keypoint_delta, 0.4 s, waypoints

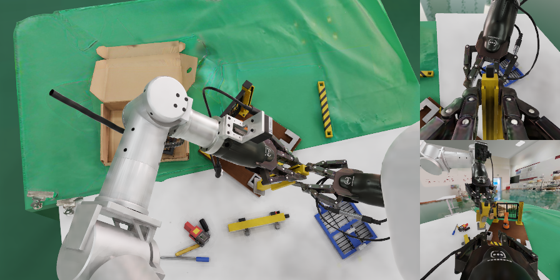R 219 864 206, -88 38 27, 34 12 93, 36. L 199 782 197, 80 57 -16, -8 -16 -98, 20. Camera 988, 0 94 33, 100 0 0

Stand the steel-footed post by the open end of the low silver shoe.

R488500505494481479479482474 L496493509507491512506484472
